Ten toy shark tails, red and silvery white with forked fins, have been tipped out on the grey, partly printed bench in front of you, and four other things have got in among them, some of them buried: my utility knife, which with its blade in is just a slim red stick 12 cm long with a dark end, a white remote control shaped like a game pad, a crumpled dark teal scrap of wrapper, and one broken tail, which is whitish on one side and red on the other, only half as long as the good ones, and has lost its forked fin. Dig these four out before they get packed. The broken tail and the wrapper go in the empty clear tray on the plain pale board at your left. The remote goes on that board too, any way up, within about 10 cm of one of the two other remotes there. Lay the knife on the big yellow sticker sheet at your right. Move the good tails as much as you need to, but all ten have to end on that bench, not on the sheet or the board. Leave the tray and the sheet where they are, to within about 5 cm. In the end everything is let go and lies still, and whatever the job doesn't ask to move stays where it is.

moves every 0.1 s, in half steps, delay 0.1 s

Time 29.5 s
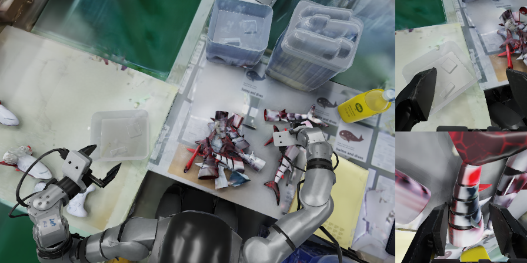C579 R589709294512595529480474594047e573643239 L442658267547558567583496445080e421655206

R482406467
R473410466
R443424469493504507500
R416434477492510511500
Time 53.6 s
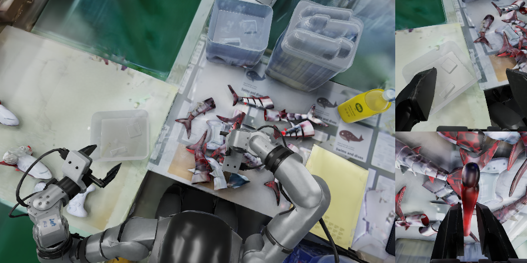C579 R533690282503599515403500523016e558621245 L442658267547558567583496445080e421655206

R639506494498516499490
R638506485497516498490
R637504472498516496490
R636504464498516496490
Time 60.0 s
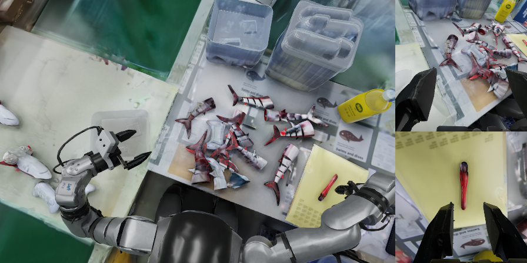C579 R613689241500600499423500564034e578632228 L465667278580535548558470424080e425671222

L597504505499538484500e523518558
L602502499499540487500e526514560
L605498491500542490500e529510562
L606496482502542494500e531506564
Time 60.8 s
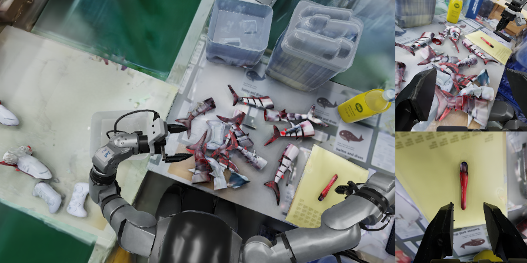C579 R613689241500600499423500564034e578632228 L499666276596525508516468407080e435674244

L593500448509544509500e539478559
L587504444511542513500e541470556
L579508441511542515500e542466555
L570514439513540519500e543462550
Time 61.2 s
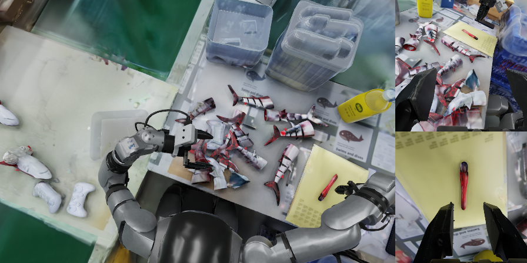C579 R613689241500600499423500564034e578632228 L514666269594531486495473404080e442670254

L561520442514536522500e541458546
L552526444515534523500e540454541
L544530448517530524500e539454535
L535532454519528526500e540452531
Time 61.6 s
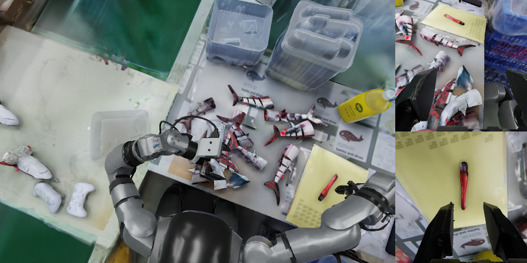C579 R613689241500600499423500564034e578632228 L524669260584545471478480405080e449663262

L526534460520524527500e538450527
L518538468520522527500e534450522
L511538474520520527500e532450518
L506536482521516525500e530450514
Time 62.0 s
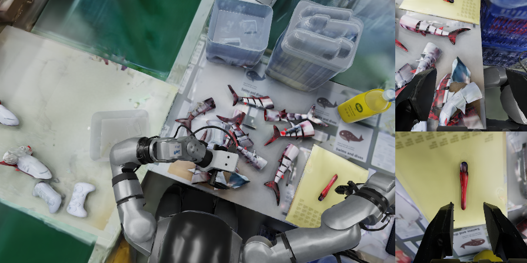C579 R613689241500600499423500564034e578632228 L528676254571562466467486406080e455655266

L501534488521514525500e527452510
L496532495521510522500e525454506
L494528501519508521500e524458505
L494524505519506518500e520460502
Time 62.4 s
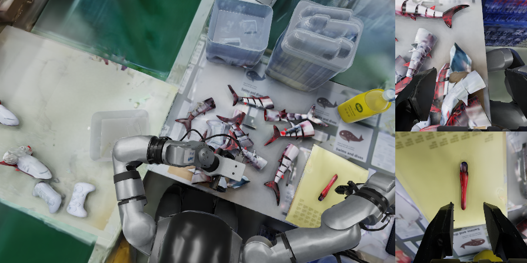C579 R613689241500600499423500564034e578632228 L528683253558576469462491408080e459647268

L494520508517506517500e522464501
L493516510517506514500e517466500
L495512511516504512500e516472499
L497506510514504508500e513476499
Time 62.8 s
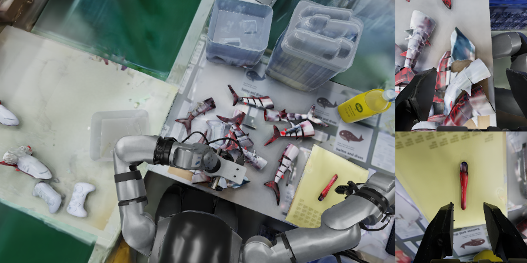C579 R613689241500600499423500564034e578632228 L525687254548584475461495408080e462642268

L500500507511502505500e511480498
L503496507508502503500e508484499
L505492503506502499500e506488499
L506490502
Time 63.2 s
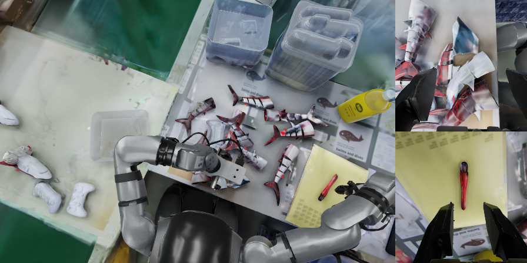C579 R613689241500600499423500564034e578632228 L524689255544587478461497408080e463640268

L508488503505502496500
L506488502505502496500
L506488502507502497500
L504490501
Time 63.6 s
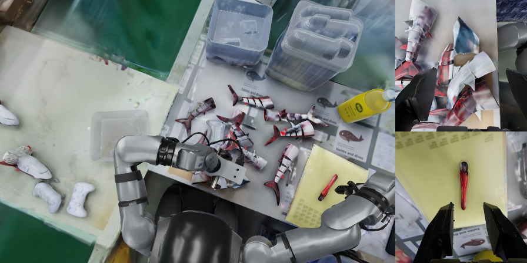C579 R613689241500600499423500564034e578632228 L524689255544587479461498408080e463639268

L504492501
L504496498
hold
hold
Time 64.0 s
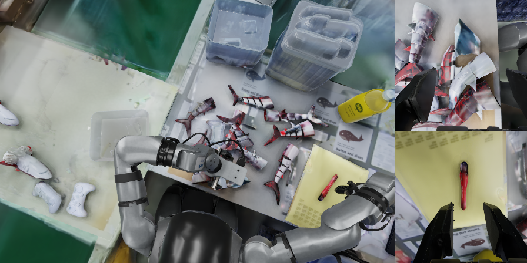C579 R613689241500600499423500564034e578632228 L525688255545587480460500408080e463639268

hold
hold
L507514497
L515530493
L520542492497500500487
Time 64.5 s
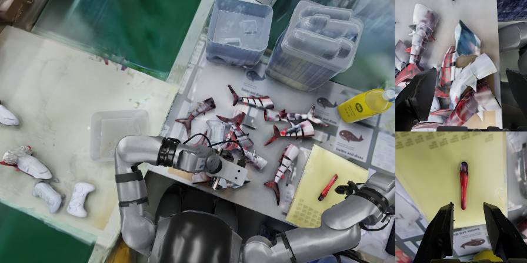C579 R613689241500600499423500564034e578632228 L526689255545587480459500409080e464639268

L519546494499498502487
L520546497500498500492
L519546494
L525556493
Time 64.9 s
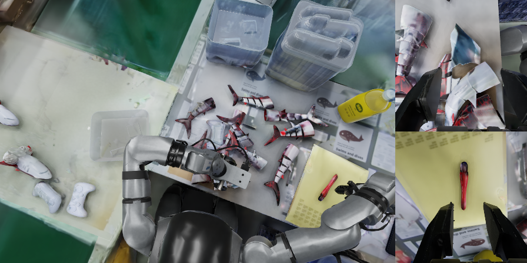C579 R613689241500600499423500564034e578632228 L530696252545587479459499409067e469644269

L530564489
L531570490
L530570492
L523558495
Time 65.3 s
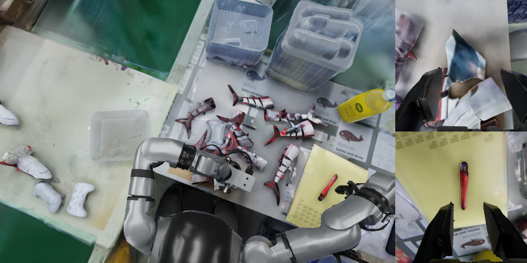C579 R613689241500600499423500564034e578632228 L535706250545587478459498409067e475651268

L518544496
L510528500
L504518498
L498510499500500500460
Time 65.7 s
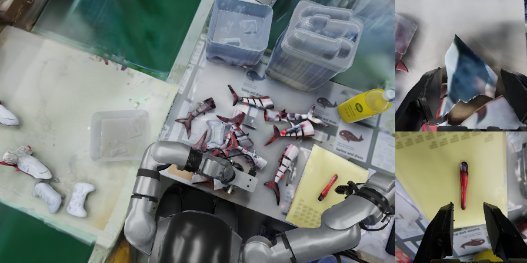C579 R613689241500600499423500564034e578632228 L539713249545587480460499408067e478656267

L499508494499502502460
L496506495499502502460
L495506497499502502460
L495506497499502502460
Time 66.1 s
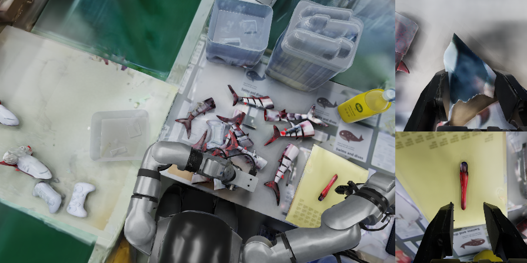C579 R613689241500600499423500564034e578632228 L539713250545587480460500408047e479656267

L498504496500500500460
L498490496
L498474496
L498460499
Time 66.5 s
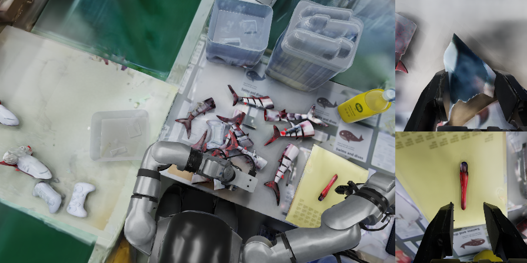C579 R613689241500600499423500564034e578632228 L538713249545587480460500409047e478656267

L503450500
L499446502
L495444504
L481432509
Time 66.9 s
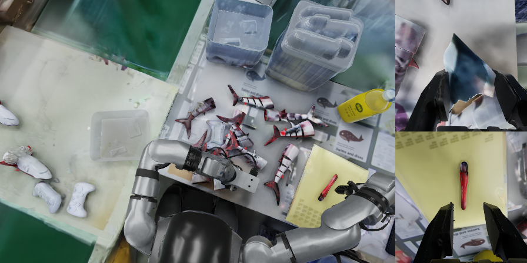C579 R613689241500600499423500564034e578632228 L538706250545587481460500408047e477651268

L469422512
L462414515
L461414509
L478442504
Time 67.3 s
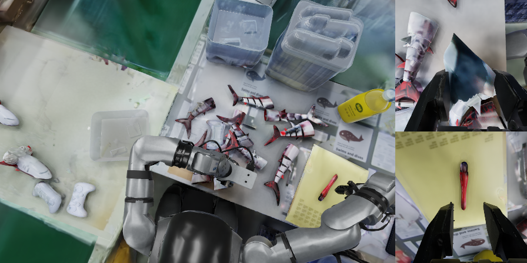C579 R613689241500600499423500564034e578632228 L532693253545587482461501408046e472643269

L491470499
L501490496
L503492500
L503492502
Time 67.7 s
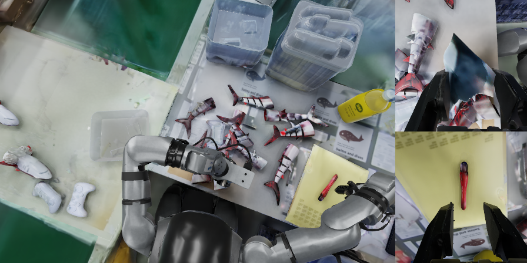C579 R613689241500600499423500564034e578632228 L530688253544587480460499408046e469640268

L505492503
L503494502
L502496501
hold
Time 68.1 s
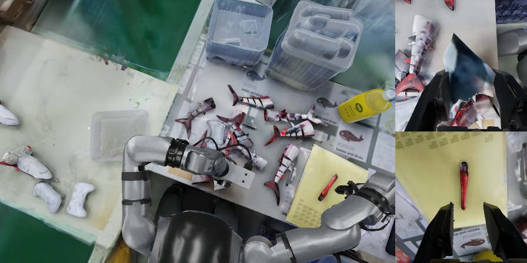C579 R613689241500600499423500564034e578632228 L530688253545587480459500409046e469639268

hold
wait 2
L476500547507494505490
L452500591513488509490
L429502624519484511490
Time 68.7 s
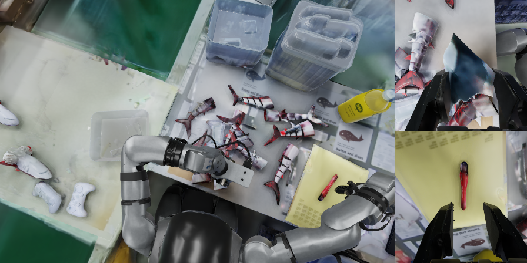C579 R613689241500600499423500564034e578632228 L528687257544588481462499408046e466639268

L418504619518486513490
L407504610515488513490
L400504603513490516490
L388506595510490517490
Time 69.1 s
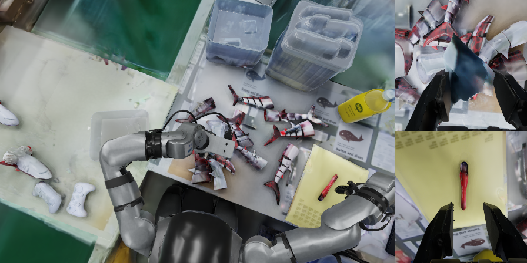C579 R613689241500600499423500564034e578632228 L513686277540591494472506404046e455635265

L381506588510490517490
L374504575507488517490
L372504566506490516490
L366504554501490516490
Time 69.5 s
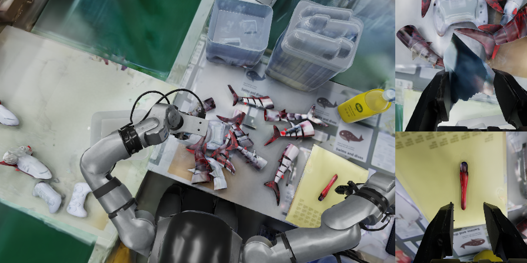C579 R613689241500600499423500564034e578632228 L493686291533595501479508403046e445635261

L360504545501492516490
L354506529497492515490
L354508519495492514490
L353508506494492513490
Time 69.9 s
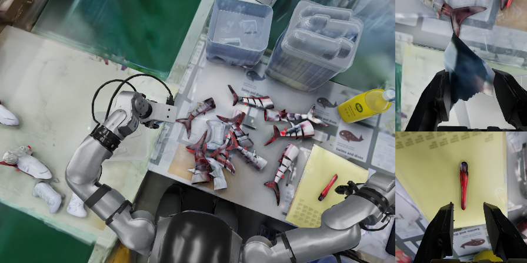C579 R613689241500600499423500564034e578632228 L469685299526596503485507401046e437635255

L354506499494490513490
L353506486492490511490
L355508476491492509490
L368530465490492507490
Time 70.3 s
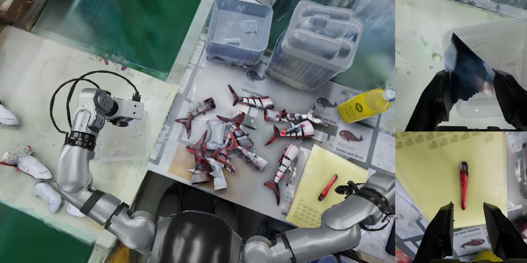C579 R613689241500600499423500564034e578632228 L444685299521598502492504400046e433637251

L383550461491492506490
L432580469493496503490
L472596480
L503594492
